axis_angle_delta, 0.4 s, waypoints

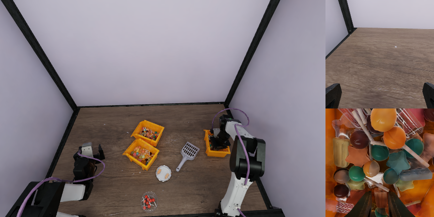R 362 -384 23, -2 6 -100, 6 -100 -6, 17. L 361 330 97, 95 20 -23, 20 -98 -5, 87. Camera -55 -30 873, 66 -5 -75, -5 -100 1

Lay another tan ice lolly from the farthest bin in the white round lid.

right position: 0.0 0.0 -1.0; rotation: 0.43 0.90 0.00 1.3; gripper: 1.8
left position: 0.0 0.0 0.0; rotation: 0.57 -0.06 0.82 0.4; gripper: 8.8
